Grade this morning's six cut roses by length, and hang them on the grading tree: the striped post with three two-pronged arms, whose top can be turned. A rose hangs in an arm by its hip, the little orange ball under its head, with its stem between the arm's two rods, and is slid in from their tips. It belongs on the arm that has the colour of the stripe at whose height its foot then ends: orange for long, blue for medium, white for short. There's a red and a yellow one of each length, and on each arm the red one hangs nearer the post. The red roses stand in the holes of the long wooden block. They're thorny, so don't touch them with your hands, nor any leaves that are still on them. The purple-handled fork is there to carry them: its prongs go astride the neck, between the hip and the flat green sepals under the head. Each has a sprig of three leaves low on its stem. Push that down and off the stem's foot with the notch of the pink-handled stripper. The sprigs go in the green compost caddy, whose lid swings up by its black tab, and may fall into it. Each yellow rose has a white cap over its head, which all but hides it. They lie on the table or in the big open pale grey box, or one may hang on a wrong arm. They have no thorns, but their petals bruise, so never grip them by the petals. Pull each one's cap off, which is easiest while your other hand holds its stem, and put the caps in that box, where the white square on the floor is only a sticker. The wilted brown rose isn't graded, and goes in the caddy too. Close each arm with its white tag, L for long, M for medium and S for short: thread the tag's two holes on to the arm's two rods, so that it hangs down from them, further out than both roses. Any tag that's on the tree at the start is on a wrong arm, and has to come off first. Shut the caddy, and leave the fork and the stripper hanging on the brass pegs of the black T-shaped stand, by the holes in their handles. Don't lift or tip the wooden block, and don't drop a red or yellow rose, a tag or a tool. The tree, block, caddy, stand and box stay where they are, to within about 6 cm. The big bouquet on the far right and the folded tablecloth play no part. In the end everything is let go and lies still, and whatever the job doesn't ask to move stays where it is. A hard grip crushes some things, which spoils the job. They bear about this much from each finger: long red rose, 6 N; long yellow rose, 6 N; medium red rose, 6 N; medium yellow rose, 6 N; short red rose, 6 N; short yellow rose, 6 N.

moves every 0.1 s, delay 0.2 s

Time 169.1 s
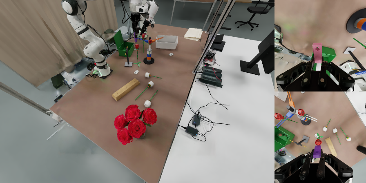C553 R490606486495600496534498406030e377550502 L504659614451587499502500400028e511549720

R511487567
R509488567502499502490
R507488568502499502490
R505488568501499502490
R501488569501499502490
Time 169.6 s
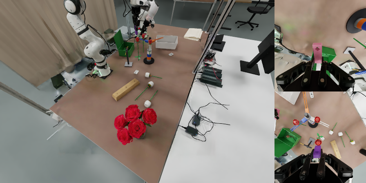C553 R491602512496600495537497407030e377550504 L504659614451587499502500400028e511549720

R498487569501499502490
R494487569502499502490
R491488568502499502490
R487488567502499502490
R484488566502499502490
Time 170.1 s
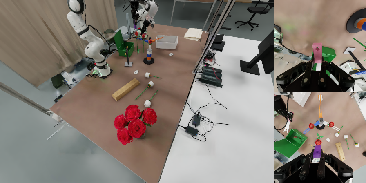C553 R488599538496600495541497409030e380550505 L504659614451587499502500400028e511549720

R481489565502498502490
R479489563502498503490
R475489562502499503490
R473489561502499503490
R470489560502499502490
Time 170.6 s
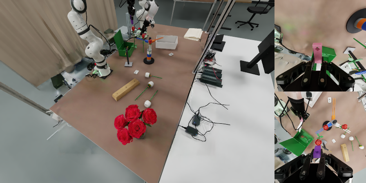C553 R479597563497600495545497411030e381551507 L504659614451587499502500400028e511549720

R468489559502499502490
R465489558502499503490
R463489556502499503490
R463489552502499503490
R465489549502499502490
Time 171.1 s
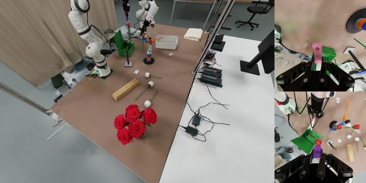C553 R464595585497600495549497413030e383551508 L504659614451587499502500400028e511549720

R471489539501499502490
R478489532
R488490522
R495491516
R502492510
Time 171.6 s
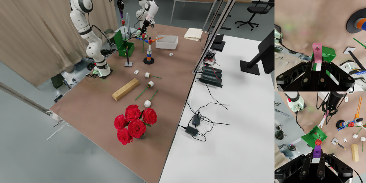C553 R448594601496600496552498414030e385551509 L504659614451587499502500400028e511549720

R506492505
R507492503
R508492502
R507493502
R507493502
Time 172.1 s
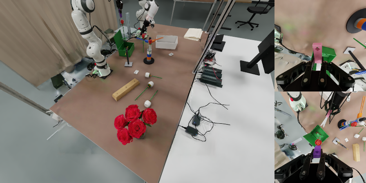C553 R446594604495600496552499414030e388551510 L504659614451587499502500400028e511549720

R507493501
R507493501
R507493501
R507493501
R507493501
R506494502
R504496502
R503498501
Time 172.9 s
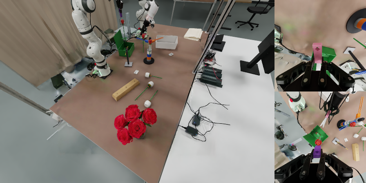C553 R447592604496600495551498414030e389551510 L504659614451587499502500400028e511549720

hold
hold
hold
hold
hold
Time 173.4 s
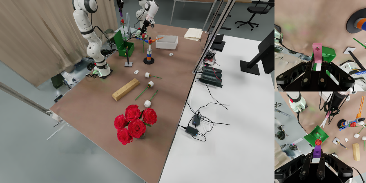C553 R448592605494600496551499414030e392551510 L504659614451587499502500400028e511549720

hold
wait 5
L495500498
L490500496500500499490
L478501492500500498490
L467501487500499497490
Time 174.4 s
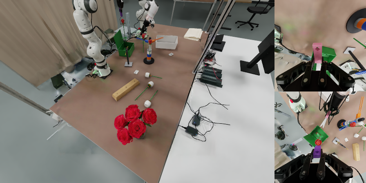C553 R448592605495600496550499414030e392551510 L504659613451587499501500400028e511549720

L459500484500497496490
L454499482501496497490
L456498484501497498490
L459498486501497500490
L463499488502497501490
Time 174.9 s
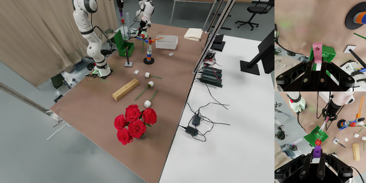C553 R448592605495600496550499414030e392551510 L493660610457590499500499400028e509550720

L465501490502497502490
L468501491502497503490
L470501491502497503490
L472501491502497503490
L472501491503497503490
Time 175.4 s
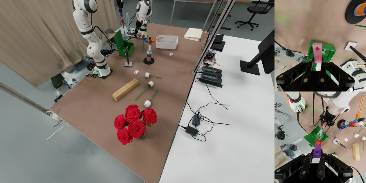C553 R448592605495600496550499414030e392551510 L483660609459591498500498400028e508550720

L472501491503497504490
L471500490503497504490
L473501490502498504490
L474501490503498504490
L479501490503498504490
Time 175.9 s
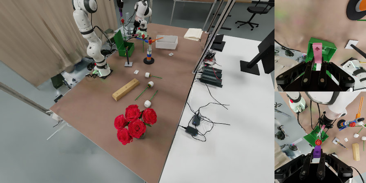C553 R448591605495600496550499414030e392551510 L476660609460591497501497400028e507550721

L483501490503497504490
L486507490503497504490
L487513491503497504490
L486523492503498504490
L487532493503498504490
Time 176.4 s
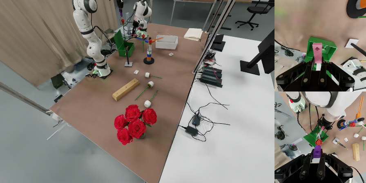C553 R448592605495600496550499414030e392551510 L474660609460592497501497400028e507550720

L487539495503498504490
L488542496503498504490
L489543497503499504490
L489543497502500504490
L489543498502501504490
